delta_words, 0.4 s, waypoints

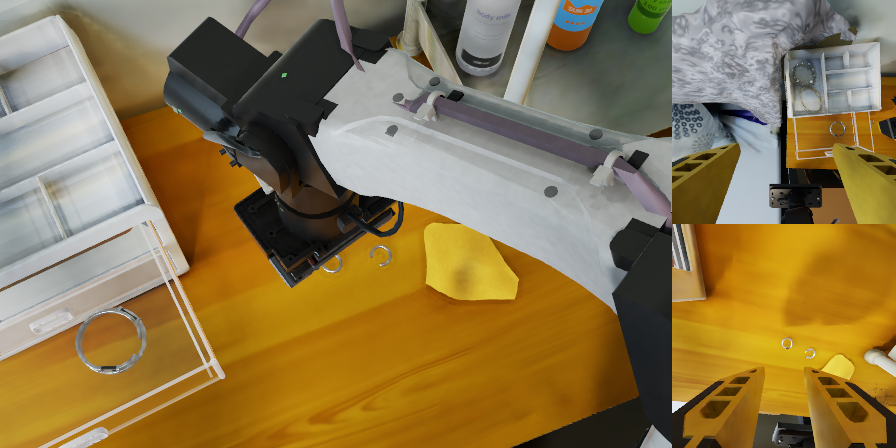R -9 669 237, 2 100 4, 80 -4 59, 38. L -329 433 91, -17 88 44, 92 -2 39, 94. Camera 743, 0 94 35, 100 0 0

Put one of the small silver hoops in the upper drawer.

R right 7 down 46 away 2 tipnear 3 ccw 2 close 1 L right 0 open 1
